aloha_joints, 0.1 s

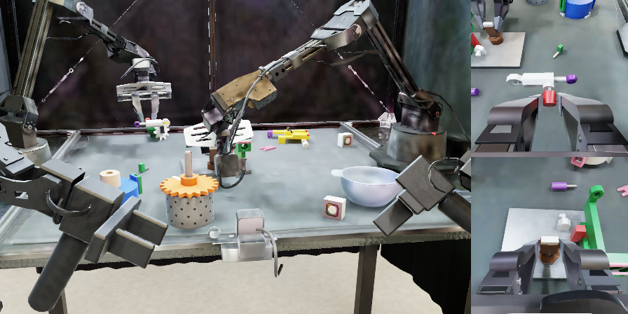R joints 15 41 -14 -46 80 -67, 20 30 60, 73 4 -68, 11 -99 6, 23. L joints 56 27 2 -30 100 144, 212 197 92, -75 -9 -66, -11 99 -1, 15. Camera -1022 106 369, 95 -11 -30, -12 -99 0
[0.970, 0.469, 0.037, -0.529, 1.748, 2.510, 0.24, 0.265, 0.711, -0.249, -0.810, 1.396, -1.165, 0.38]

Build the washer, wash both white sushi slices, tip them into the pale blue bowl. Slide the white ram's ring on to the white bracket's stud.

[0.970, 0.469, 0.037, -0.529, 1.748, 2.510, 0.00, 0.257, 0.731, -0.292, -0.795, 1.437, -1.154, 0.00]
